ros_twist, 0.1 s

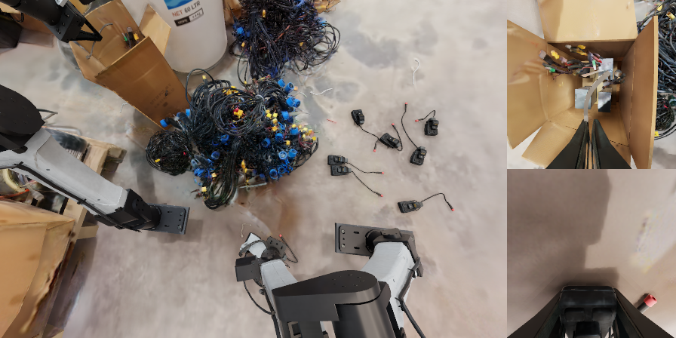R -85 -54 14, 3 -6 -100, 94 -34 5, 41. L 443 462 398, 41 -9 -91, -64 -74 -21, 7. Camera 49 -2 738, 23 7 -97, 10 -99 -4

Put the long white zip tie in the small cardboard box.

right_twist: {linear: {x: -0.006, y: 0.008, z: 0.002}, angular: {x: 0.03, y: 0.01, z: 0.00}}
right_gripper: {position: 0.000}
left_twist: {linear: {x: 0.033, y: 0.051, z: -0.001}, angular: {x: -0.04, y: -0.04, z: 0.02}}
left_gripper: {position: 0.000}
